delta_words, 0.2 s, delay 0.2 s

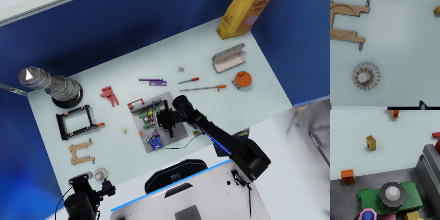R -50 899 81, -85 51 -15, -17 0 99, 13. L -264 775 -165, -16 88 44, 94 0 35, 79. Camera 968, 0 99 15, 100 0 0

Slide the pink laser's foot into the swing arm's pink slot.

R left 2 down 10 cw 1 tipleft 1 close 13 L right 0 open 1
